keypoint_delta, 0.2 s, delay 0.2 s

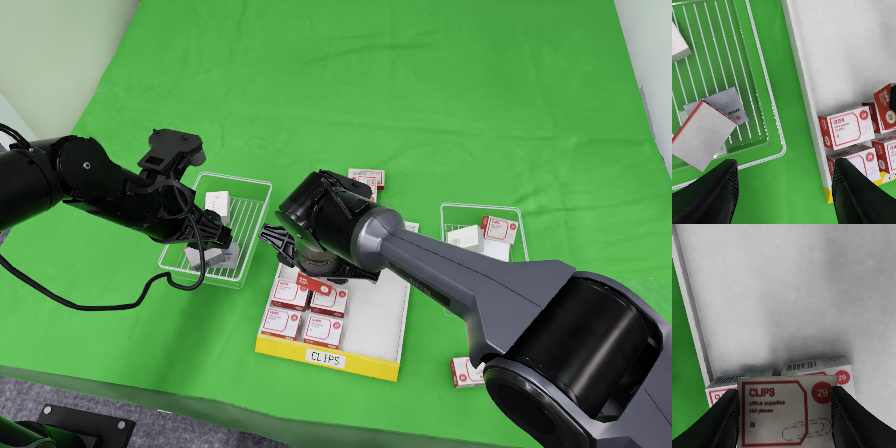R -22 592 288, -2 98 20, 93 9 -35, 46. L -173 531 308, 35 91 22, 87 -24 -42, 48. Camera 689, 0 85 52, 100 0 0

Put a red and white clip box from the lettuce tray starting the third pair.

R472521505526489536521482549 L498517518474515517459496515
